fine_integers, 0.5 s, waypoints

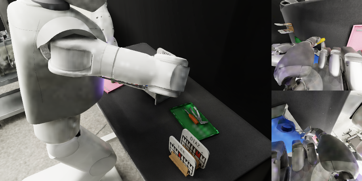R 366 -34 113, -9 8 -99, -78 -63 2, 16, tips -47 -81 194, -45 -104 194, -30 -74 98, -9 -79 96, 11 -86 85. L 288 58 108, -31 -48 -82, 65 52 -56, 9, tips -45 86 191, -46 105 194, -25 80 101, -5 81 94, 14 86 83. Camera -126 -782 819, 40 66 -63, 86 -52 0
36581,-3380,11299,-28044,13349,1836,1552,-4734,-8124,19397,-4493,-10430,19376,-2997,-7401,9809,-894,-7940,9577,1097,-8623,8458,28827,5753,10786,-11882,-26556,9135,878,-4499,8573,19141,-4635,10508,19398,-2513,7979,10100,-459,8138,9367,1361,8611,8316

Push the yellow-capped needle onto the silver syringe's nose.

36649,-3511,11251,-28056,13349,1838,0,-4759,-8081,19422,-4493,-10428,19375,-2997,-7402,9808,-900,-7949,9568,1097,-8623,8458,28997,5432,10730,-11858,-26566,9138,175,-4510,8556,19152,-4629,10494,19392,-2514,7980,10099,-460,8138,9366,1360,8612,8315
